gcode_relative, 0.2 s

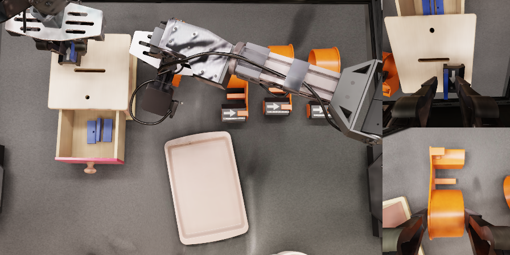R 260 26 70, 18 2 -98, -28 -96 -8, 47. L 251 207 150, -1 0 -100, 5 100 0, 28. Camera 0 3 833, 16 -2 -99, 0 -100 2

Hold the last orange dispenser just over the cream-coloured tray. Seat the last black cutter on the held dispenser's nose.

T1 G91 G1 X-5.0 Y-0.7 Z17.0 A0.1 B0.5 C0.0 S2.0
T2 G91 G1 X-0.7 Y0.3 Z-5.1 A0.0 B0.0 C0.0 S25.0
